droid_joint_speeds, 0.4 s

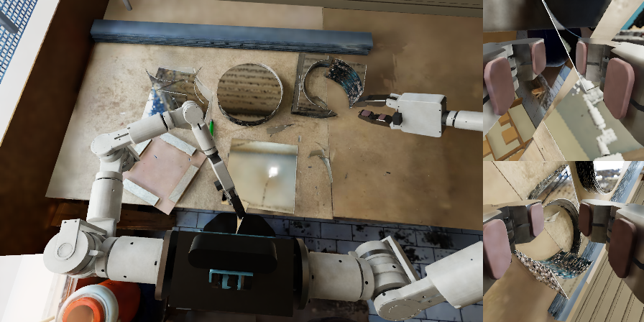R joints 50 53 -76 -63 12 -61 11, 623 -458 198, 44 63 -64, 40 50 77, 51. L joints 9 80 -4 -72 52 -87 -2, 190 2 34, -63 -41 -67, 58 32 -75, 50. Camera 68 -9 1088, 31 2 -95, 8 -100 1

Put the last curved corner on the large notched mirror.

[0.00, 0.00, 0.00, 0.00, 0.00, 0.00, 0.00, 0.50, -0.05, 0.16, 0.05, 0.25, -0.06, -0.22, 0.26, 0.50]
